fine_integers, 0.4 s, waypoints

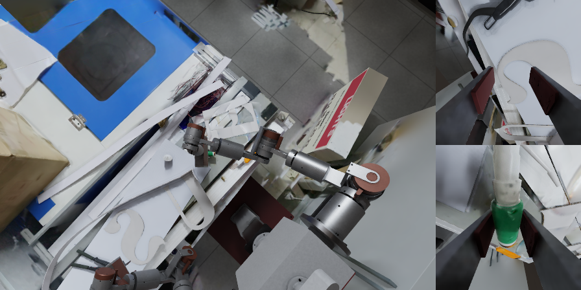R 508 -127 50, -12 -16 -98, 71 -70 3, 29. L 385 518 104, 0 0 -100, 98 -21 0, 44. Camera 365 -59 1271, 11 -11 -99, -72 -69 0
50849,-12741,5037,27973,11592,-2682,2866,38501,51764,10361,24460,19695,-36,4397

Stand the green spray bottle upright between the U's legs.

50184,-9671,12342,29346,10296,3553,0,38496,51765,10363,24455,19703,-36,4445
